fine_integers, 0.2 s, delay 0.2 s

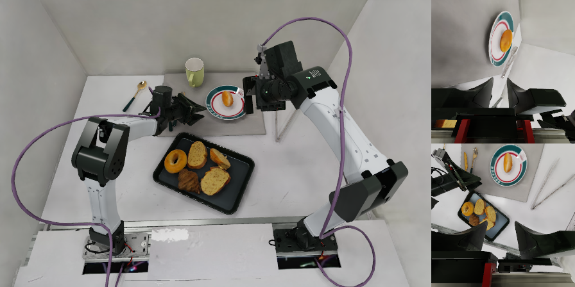R 354 -145 280, 57 25 -78, 21 -96 -16, 69. L 476 33 105, 62 -63 -48, 31 -36 88, 32. Camera -107 1 856, 50 -3 -87, -3 -100 1
35406,-14528,27956,-27654,-2266,-9246,6850,47585,3321,10538,19570,7702,4876,3220

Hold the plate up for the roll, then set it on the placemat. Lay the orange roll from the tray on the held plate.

35408,-14528,27954,-27661,-2266,-9234,6936,46059,4160,8694,20219,8255,4341,3212
